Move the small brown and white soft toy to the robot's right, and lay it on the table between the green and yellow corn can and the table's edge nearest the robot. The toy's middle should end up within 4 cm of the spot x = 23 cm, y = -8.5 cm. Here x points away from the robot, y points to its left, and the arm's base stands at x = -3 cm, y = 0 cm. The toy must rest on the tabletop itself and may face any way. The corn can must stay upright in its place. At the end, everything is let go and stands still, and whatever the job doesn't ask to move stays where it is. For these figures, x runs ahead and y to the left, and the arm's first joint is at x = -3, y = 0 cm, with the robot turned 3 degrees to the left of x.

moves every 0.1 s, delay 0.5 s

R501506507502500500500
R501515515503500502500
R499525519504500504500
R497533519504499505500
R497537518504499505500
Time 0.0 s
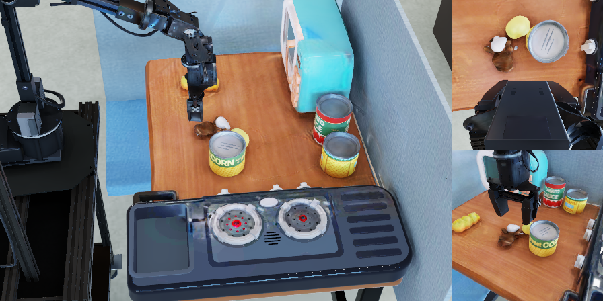C549 R495731471504600494493506600049

R496538518503500505500
R495533515502500505500
R495528512502499505500
R497515504500498503500
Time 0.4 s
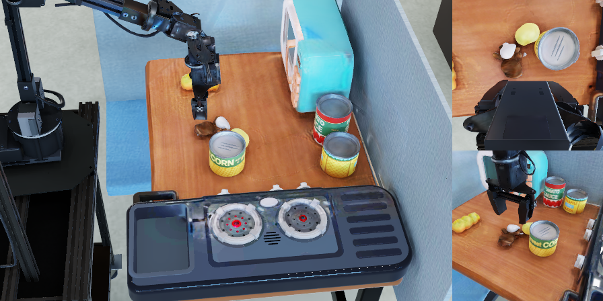C549 R498735475507600500494500600049

R498503498498498501500
R498500498
R497502500
R496504500499498502500
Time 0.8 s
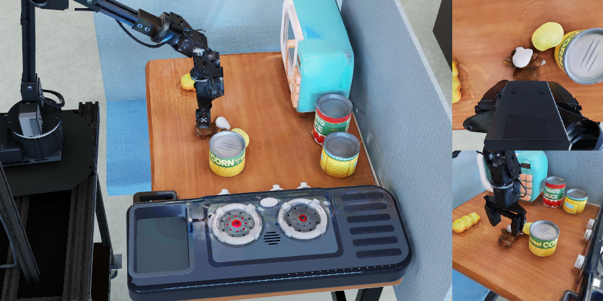C549 R499747481504600506495494600049

R497504500
R496504500499499502500
R496504500
R496503501
R496504500499499502500
R497504500
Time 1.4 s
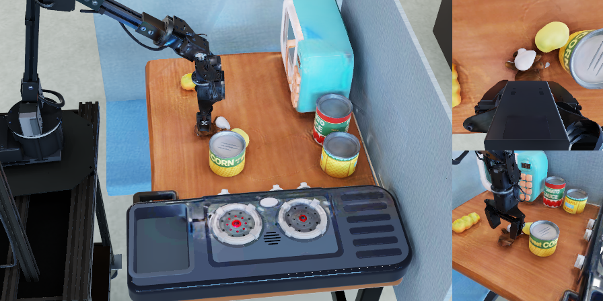C549 R499748481504600506495494600049

R496504500498499502500
R496504500498498502500
R496504501
R496504501
R496503500
R496504500
R497504500
R496504500
R496504500
R496503500
R497503500
R497504500
R496504500
R496503500
R497503500
R496504500
R495507500499500503500
R495509500
R494510500
R494510501499500501500
R494512501
R494512501499500503500
R494512501499500503500
R495513500499500503500
R494512500499500503500
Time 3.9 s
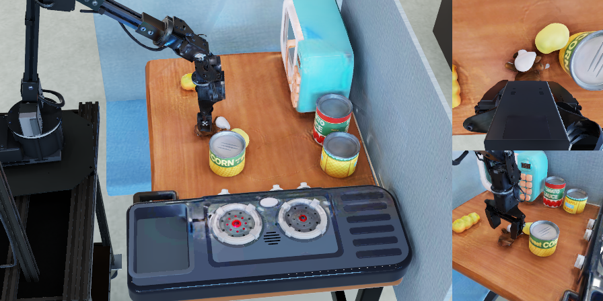C549 R499748481505600506495494600049

R494512500499499503500
R494512501498499503500
R494512500498499503500
R495511501
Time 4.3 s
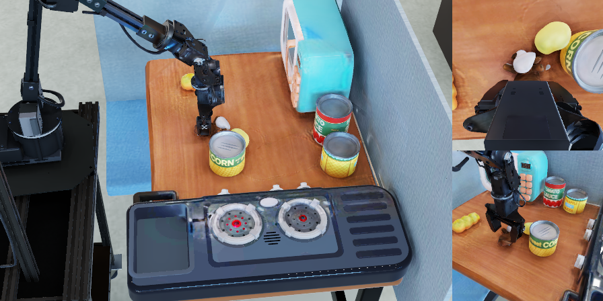C549 R499751481505600506495494600049

R494512501
R494511501
R494512500
R494513500
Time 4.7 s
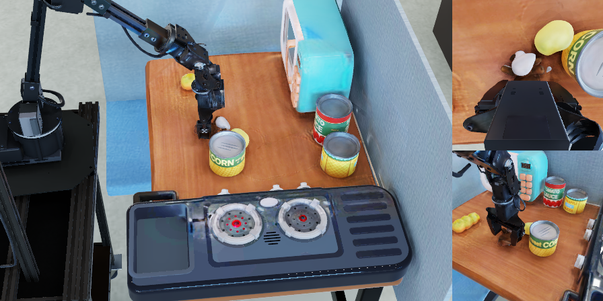C549 R499754481505600506496494600049

R494512500
R494512501
R494512501
R494512500
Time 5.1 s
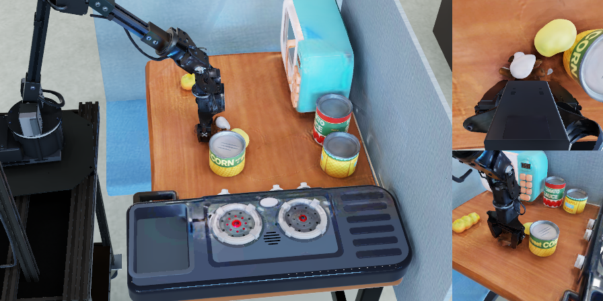C549 R499756481505600506496494600049

R500500500500500500500
hold
R499503501
R497504501
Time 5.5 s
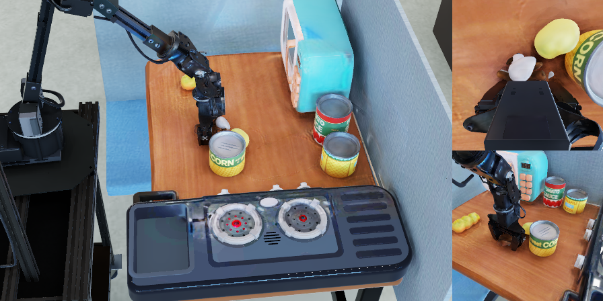C549 R499758481505600506496494600049

R497504501
R496504501499499502460
R496504501499499502460
R496504500499499502466
R496504500499499502466
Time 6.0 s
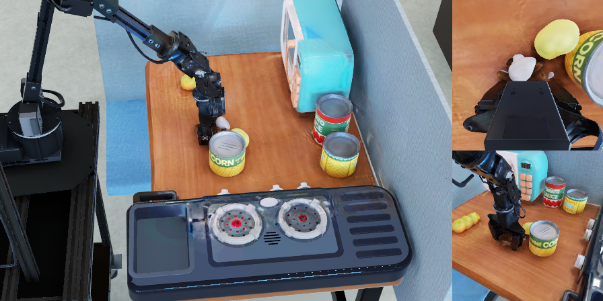C549 R500758481506600506496494600049

R496504500499499502466
R496494500
R497483500499499501490
R487479496499498502490
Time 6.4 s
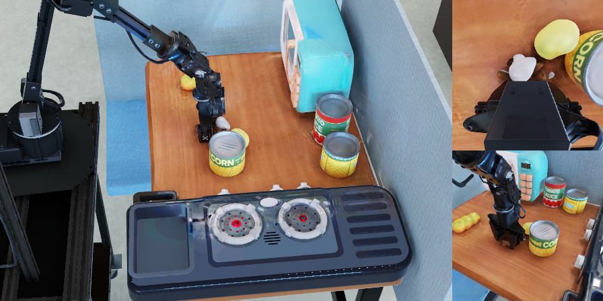C549 R500758481506600506496494600035

R478479490499497502490
R474483484499497502490
R470489480498496503490
R473495472498496502490
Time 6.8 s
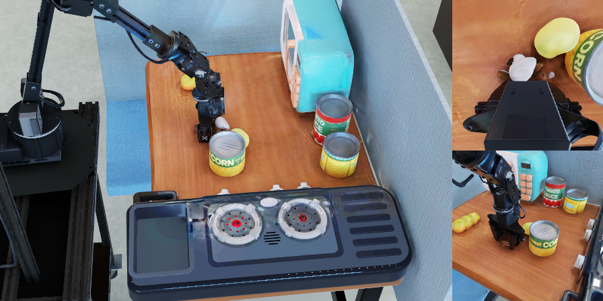C549 R499757481504600506496494600035

R476499466499496502490
R483506461499497502490
R489512458499498502490
R493518464499499503490
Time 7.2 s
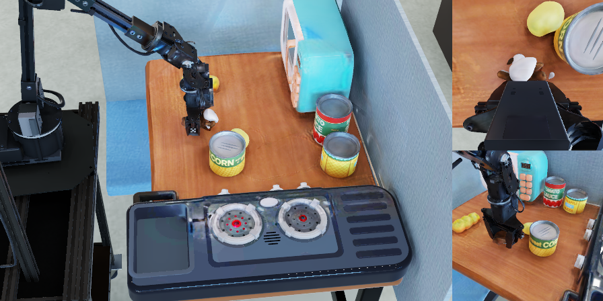C549 R492749477503600506494495600035

R493521470499500504490
R492523485500499504490
R493522495
R494517500
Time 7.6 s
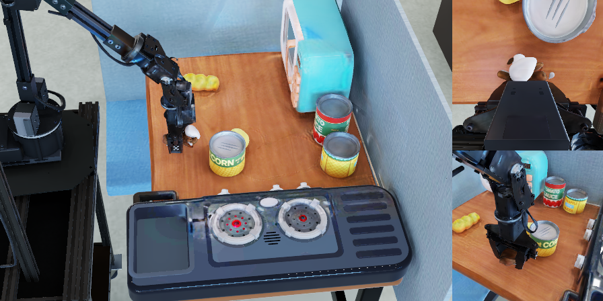C549 R486749462503600504485496599035

R495513501
R498505503501500501490
R500499504
R500500503
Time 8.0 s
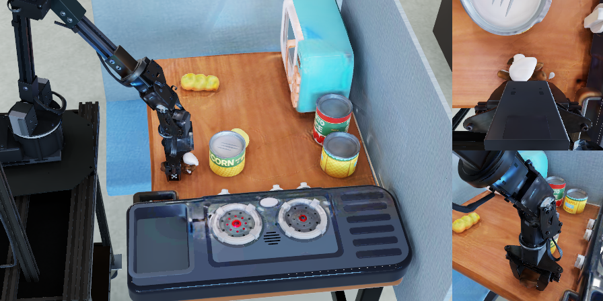C549 R485756454502600503486498599035

R499501503
R497502502
R497502502
R498501502
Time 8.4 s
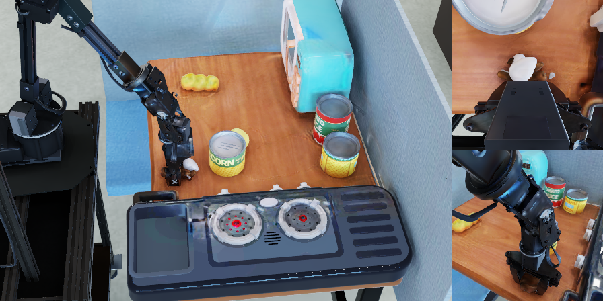C549 R485758454502600503486498599035

R498501502
R497502502
R497502502
R498502502
R498501502
R497502503
R498502502
R497502502
R497502502
R497502502
R497502502
R497502502
R499501502
R498501502
R497502502
R497502502
R497502503
R498501502
R498501502
R498502502
R498502502500499501515
R497501502500499501515
R497498502500499501513
R498496503
R499485502
R501474501500500501500
R502463500
R501458499498499499500
R501466499
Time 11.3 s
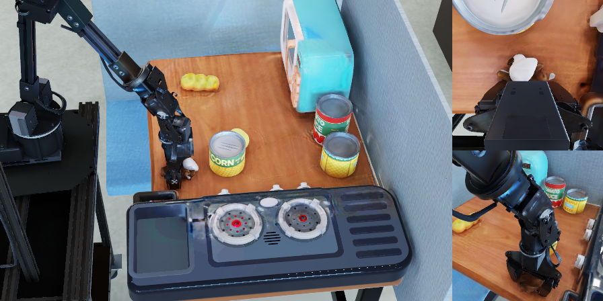C549 R485758454502600503486498599048

R500475500
R498491502500499501500
R497502503
R498505502
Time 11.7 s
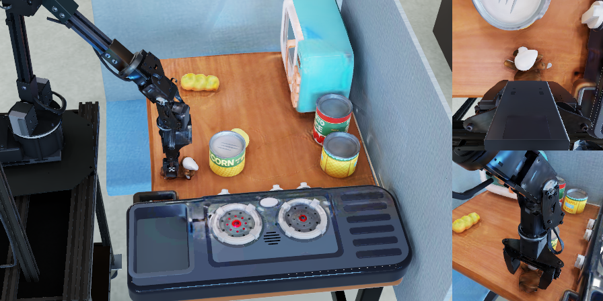C549 R484746455500600504486496599048

R498503502
R499502502
R499502502
R499502502
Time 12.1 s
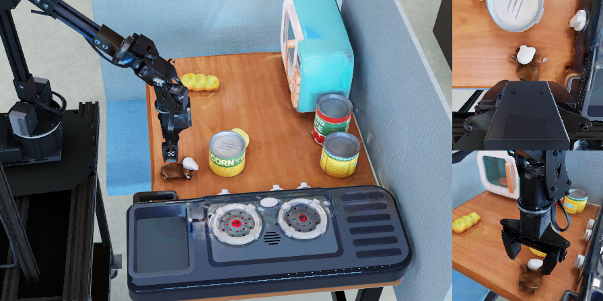C549 R484740455501600504486497599048

R499502502
R499502502
hold
hold
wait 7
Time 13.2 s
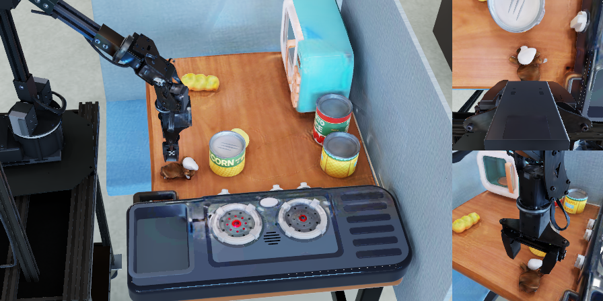C549 R484740455501600504485497599048

hold
hold
hold
hold
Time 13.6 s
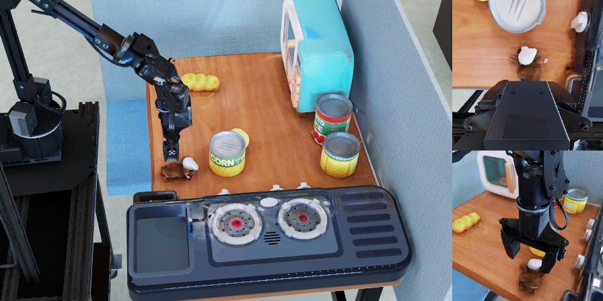C549 R484740455501600503485497599048

done
